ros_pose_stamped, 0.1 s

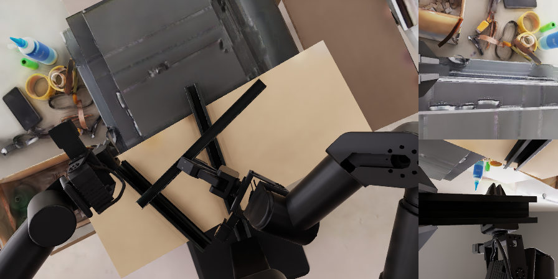R 366 42 171, 70 71 -9, -2 14 99, 37. L 469 241 87, 37 6 -93, 17 -98 0, 13. Camera 401 -39 910, 0 2 -100, -33 -94 -2
right_pose: {position: {x: 0.3661, y: 0.0425, z: 0.1713}, orientation: {x: 0.243, y: 0.698, z: 0.607, w: 0.292}}
right_gripper: {position: 0.0369}
left_pose: {position: {x: 0.4692, y: 0.2408, z: 0.0871}, orientation: {x: -0.977, y: -0.086, z: -0.192, w: 0.016}}
left_gripper: {position: 0.0130}

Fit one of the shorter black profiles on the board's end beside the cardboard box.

right_pose: {position: {x: 0.3490, y: 0.0554, z: 0.1732}, orientation: {x: 0.188, y: 0.708, z: 0.618, w: 0.285}}
right_gripper: {position: 0.0000}
left_pose: {position: {x: 0.4690, y: 0.2406, z: 0.0869}, orientation: {x: -0.977, y: -0.086, z: -0.192, w: 0.016}}
left_gripper: {position: 0.0144}
